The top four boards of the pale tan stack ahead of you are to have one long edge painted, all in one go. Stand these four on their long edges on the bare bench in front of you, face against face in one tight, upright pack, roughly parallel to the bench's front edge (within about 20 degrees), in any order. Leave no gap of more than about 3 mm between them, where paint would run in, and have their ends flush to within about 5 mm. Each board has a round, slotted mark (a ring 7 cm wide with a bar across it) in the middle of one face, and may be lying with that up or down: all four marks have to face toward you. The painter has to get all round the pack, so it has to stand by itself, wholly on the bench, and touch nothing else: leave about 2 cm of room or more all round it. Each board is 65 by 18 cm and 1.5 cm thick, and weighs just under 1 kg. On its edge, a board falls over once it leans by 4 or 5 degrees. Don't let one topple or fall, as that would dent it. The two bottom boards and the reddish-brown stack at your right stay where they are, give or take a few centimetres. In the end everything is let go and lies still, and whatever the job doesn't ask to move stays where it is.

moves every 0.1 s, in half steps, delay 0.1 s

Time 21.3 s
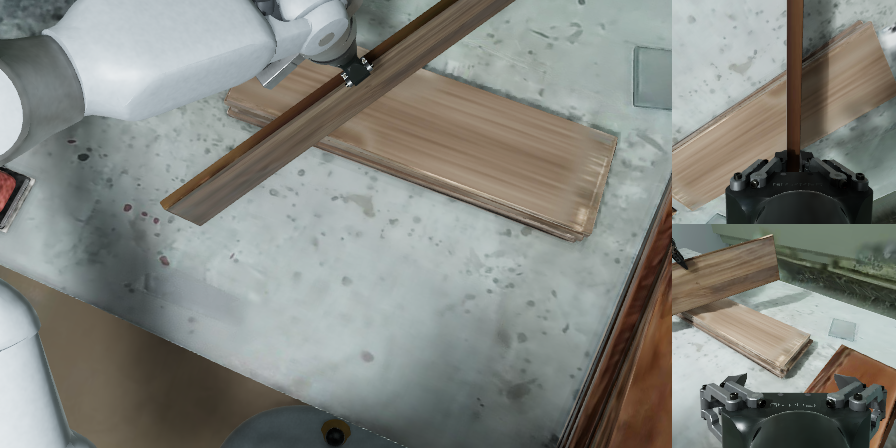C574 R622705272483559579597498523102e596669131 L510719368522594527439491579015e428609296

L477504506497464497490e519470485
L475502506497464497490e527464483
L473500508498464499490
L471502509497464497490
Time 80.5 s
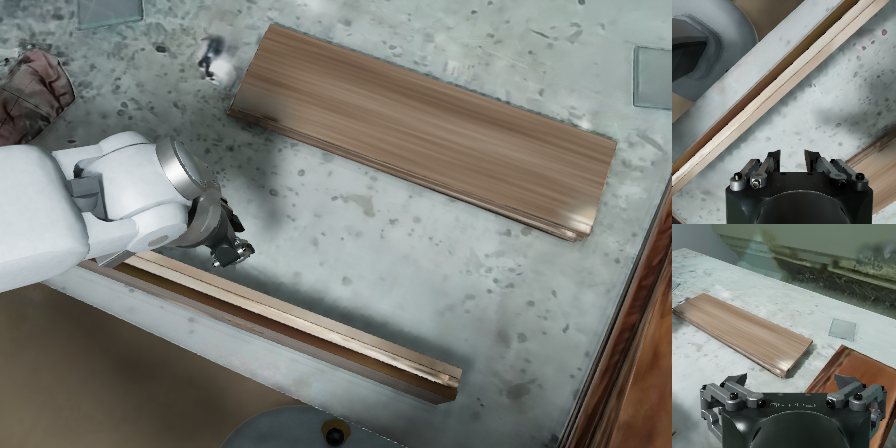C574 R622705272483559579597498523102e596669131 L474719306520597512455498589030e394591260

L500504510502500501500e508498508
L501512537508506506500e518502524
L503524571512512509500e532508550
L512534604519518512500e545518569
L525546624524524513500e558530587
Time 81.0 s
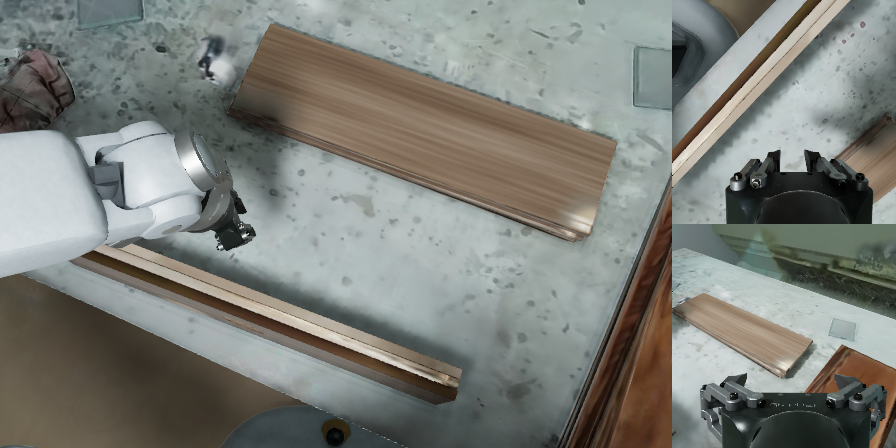C574 R622705272483559579597498523102e596669131 L474722315515597518462489592030e399592267

L546558633528530512500e568546597
L567572634527536510500e576564603
L591584622527540508500e580584604
L611594605526542504500e581602598
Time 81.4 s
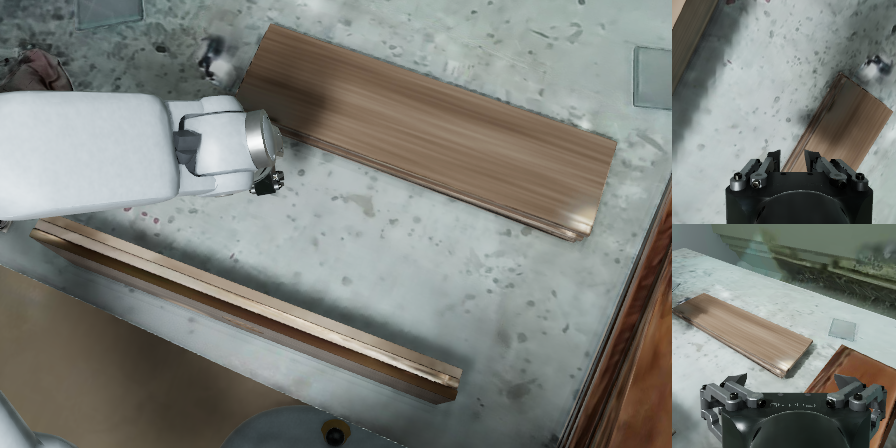C574 R622705272483559579597498523102e596669131 L485735341513593534488468594030e413603286

L628602581522542499500e578614586
L634606554518540496500e575622573
L633602530515536494500e569620556
L622592512513530493500e561614539
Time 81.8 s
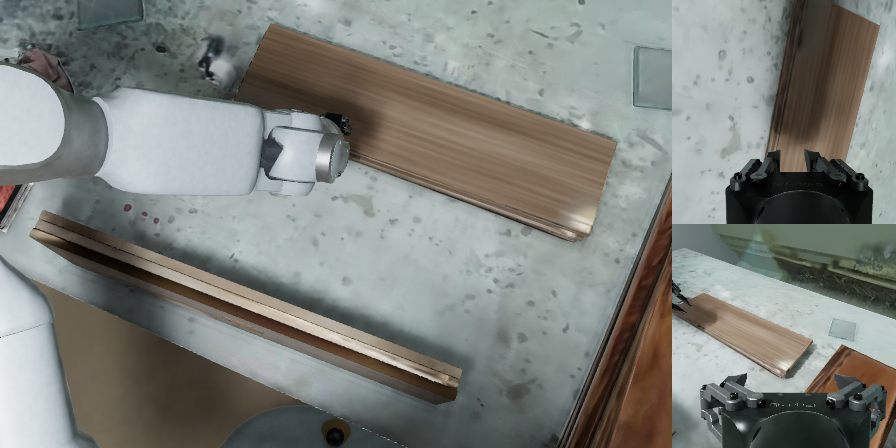C574 R622705272483559579597498523102e596669131 L511756355526587542517453587030e429625303

L604578498511526493500e547598526
L577558494507518494500e534576514
L546534495503508495500e520544506
L517512502e507518503
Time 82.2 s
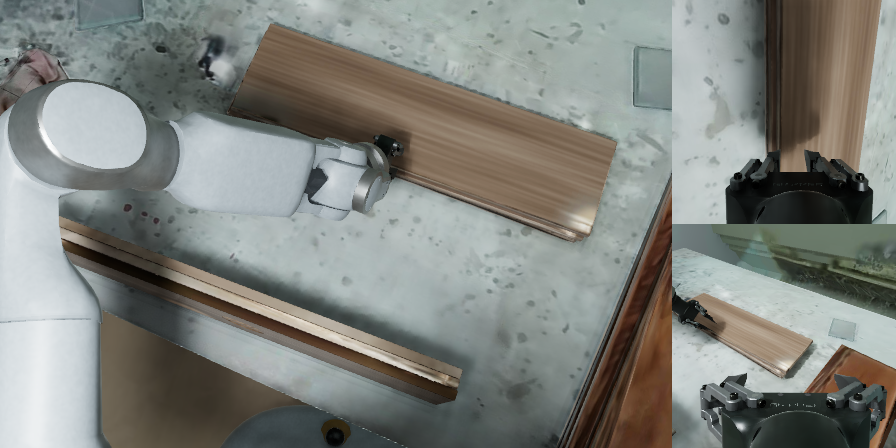C574 R622705272483559579597498523102e596669131 L530771354536583542529447580030e438642308

L505500505
hold
hold
hold
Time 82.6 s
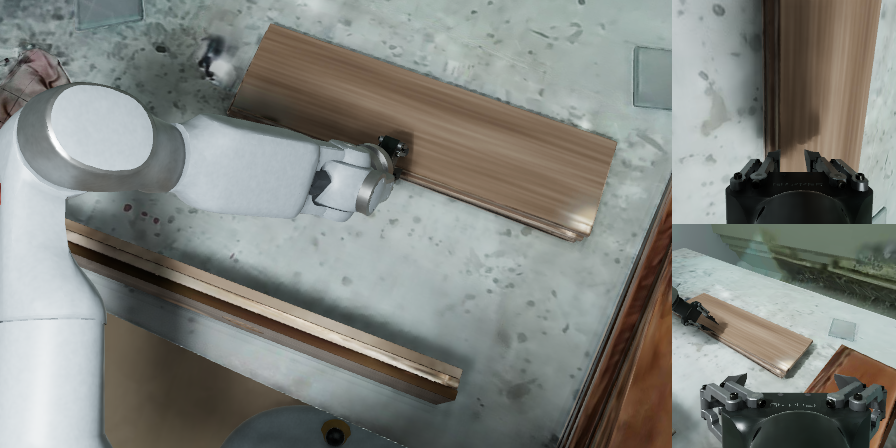C574 R622705272483559579597498523102e596669131 L532771354537583542529447579030e439644308

hold
L502506500500500500507
L505510497500502500507
L509516496500502500519
L511522495500502500516
L510526498500502500521
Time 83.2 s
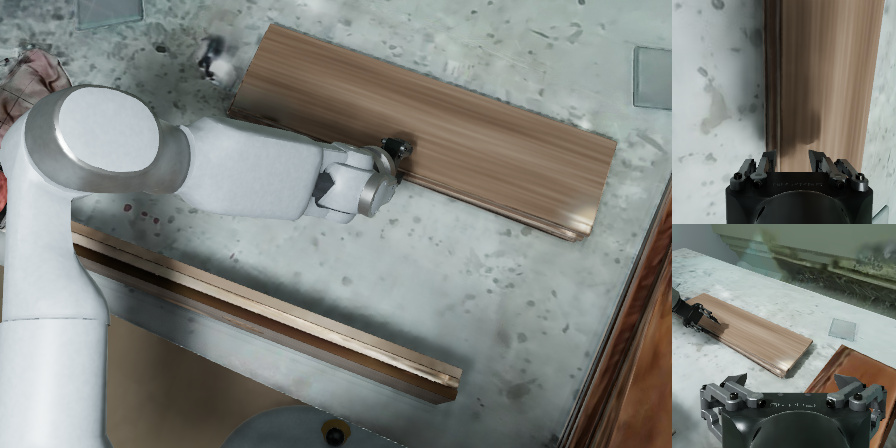C574 R622705272483559579597498523102e596669131 L533773354538583542530447579044e440646308

L510524500500500500514
L508522508500500502510
L507520513
L501518512
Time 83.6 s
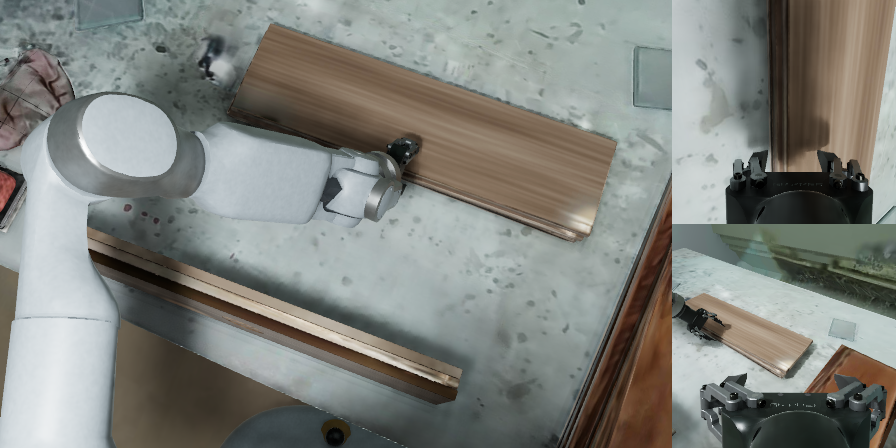C574 R622705272483559579597498523102e596669131 L536778354538583541531447579062e443650309

L497518503
L493520489
L494518483e490518500
L491518478
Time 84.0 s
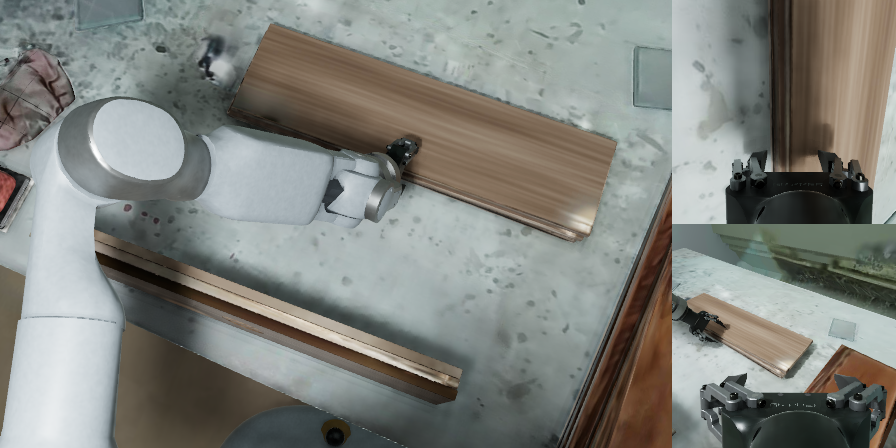C574 R622705272483559579597498523102e596669131 L535781355538583542531446578063e444652309

L489522472
L486526466
L484532461
L483534455494500501500
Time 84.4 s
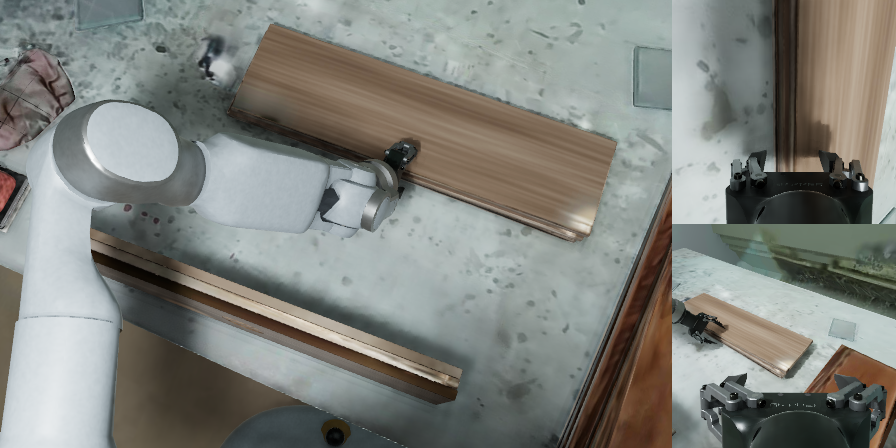C574 R622705272483559579597498523102e596669131 L535781354539581544530443577065e442654309

L479538447493500504500
L475540440491502504500e504504499
L475540436491502504500e504502499
L471540431489502507500
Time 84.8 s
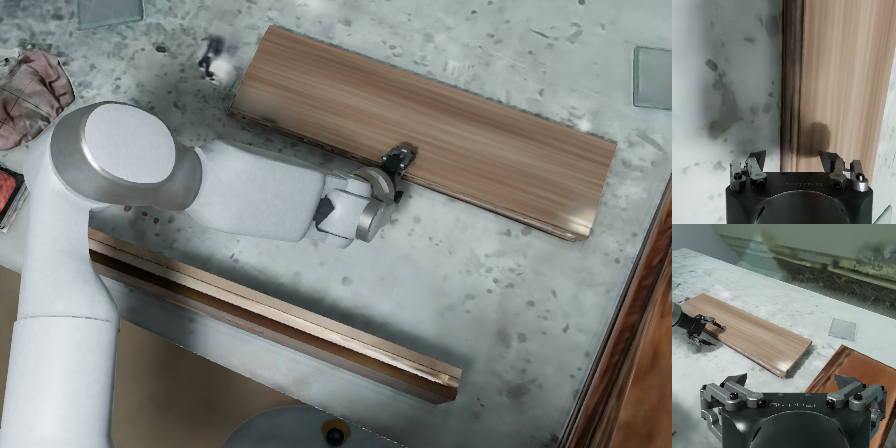C574 R622705272483559579597498523102e596669131 L534782352540579546528441576066e441655309

L470542427489502507500
L470542427489502507500
L470542425487502507507
L470542425487502507500
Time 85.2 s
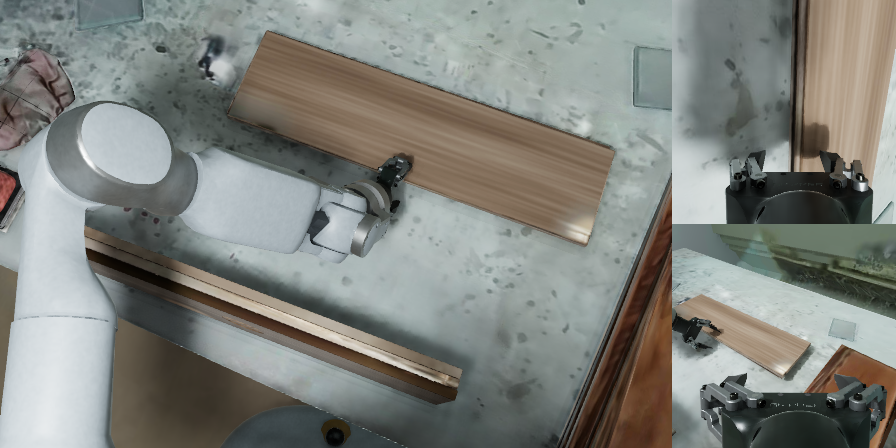C574 R622705272483559579597498523102e596669131 L533782348540578547528440575067e441654309

L468540425487502507500e506498501
L472540433487502507500e510496500
L474532442488502509500
L477524448487502507500
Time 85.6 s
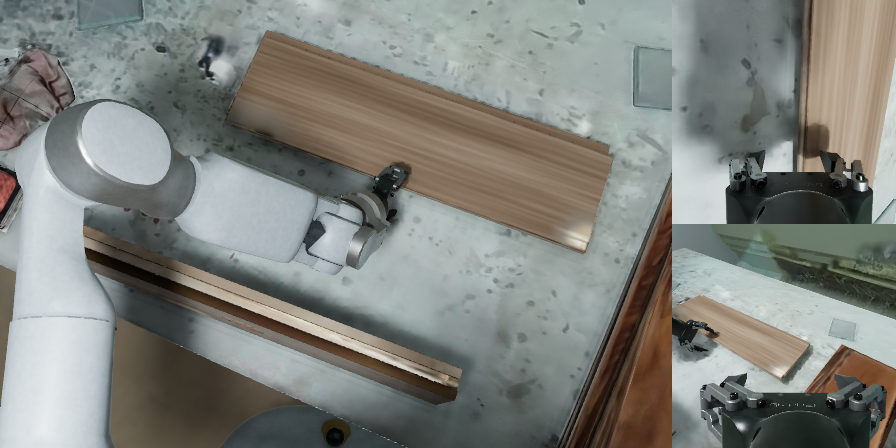C574 R622705272483559579597498523102e596669131 L531782344540579547528441576067e441653309

L483510465489502507500
L490494486489502507500
L498488499493500504500
L502484508
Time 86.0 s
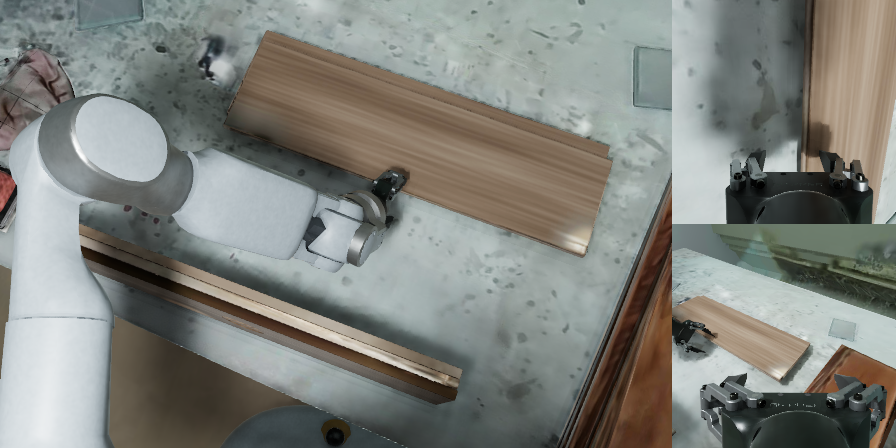C574 R622705272483559579597498523102e596669131 L530781341538582542530446578065e441650309

L502490508
L501494506
hold
hold
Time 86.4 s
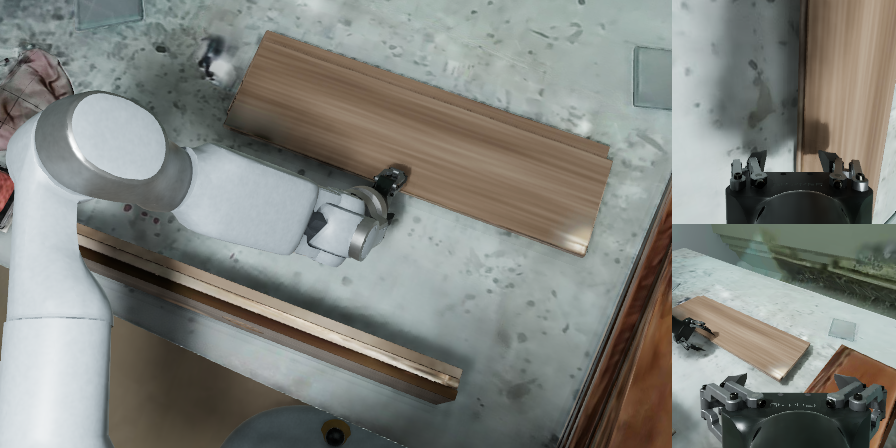C574 R622705272483559579597498523102e596669131 L530780341538583542530446579064e441648309

L501500506502500500500
L504500509506500499500
L508502517510502498500
L510506516509502496500
L509506522511500495500
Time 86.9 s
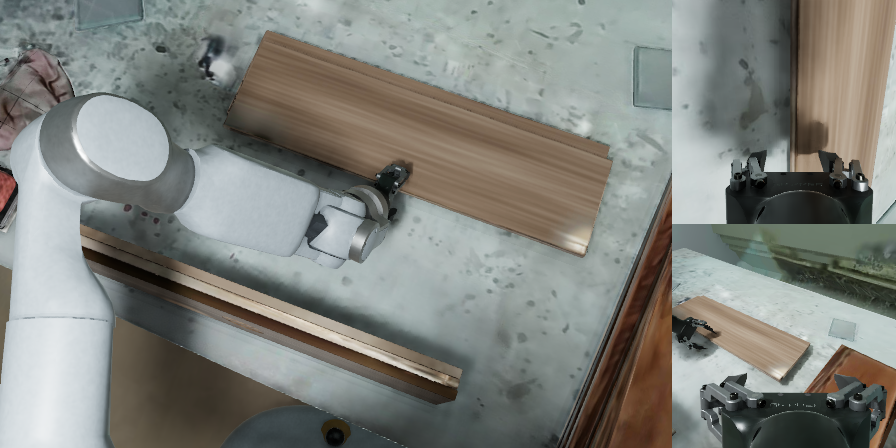C574 R622705272483559579597498523102e596669131 L532779344539580545530442576064e441650309

L507504523511500495500
L509506520512500497508
L507506523512500497500
L509506520511500495500
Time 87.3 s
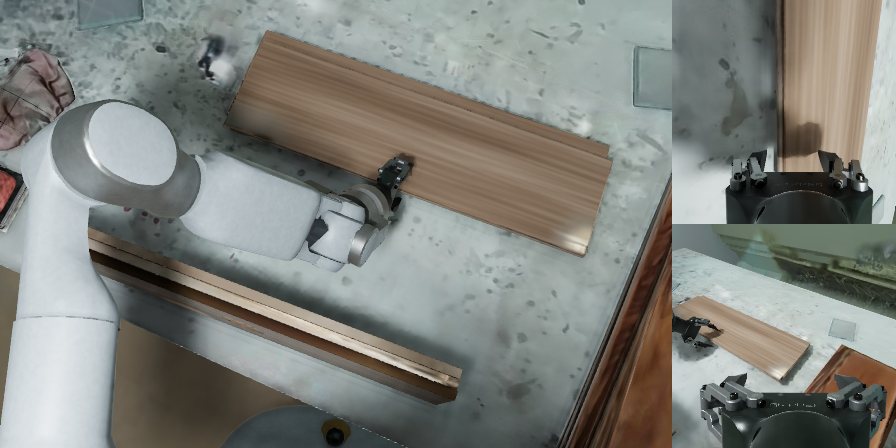C574 R622705272483559579597498523102e596669131 L534780349542574552528435571063e442653309

L508504525511500495500
L508504517508500498500
L505504513506500499500
L501502506504500499490
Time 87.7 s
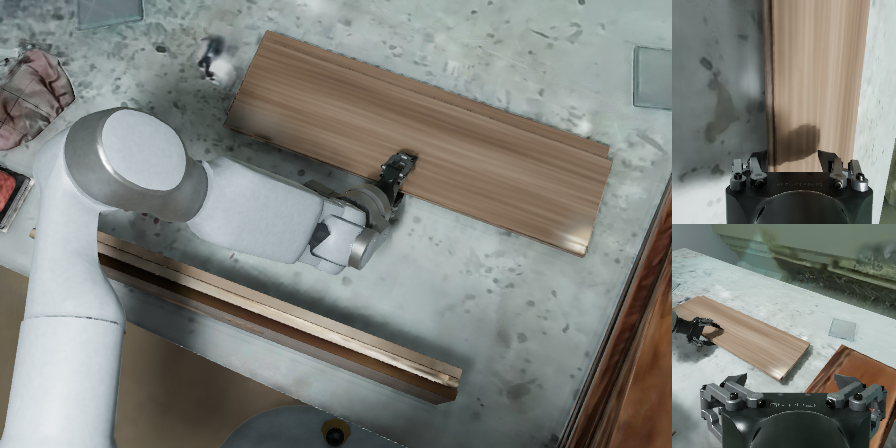C574 R622705272483559579597498523102e596669131 L536780353544570557526430566063e443657309

L498500500
L499488496500500500476
L499478496502500500481
L500462500502500500474
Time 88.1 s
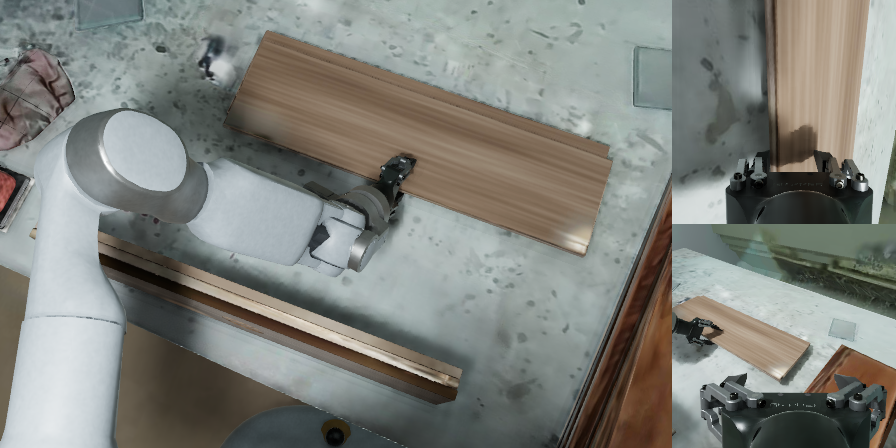C574 R622705272483559579597498523102e596669131 L535780352544569557526429566051e443657309

L502454500500500500478
L504440507500500498471
L507436511500500498476
L510434518502500500473e497448497
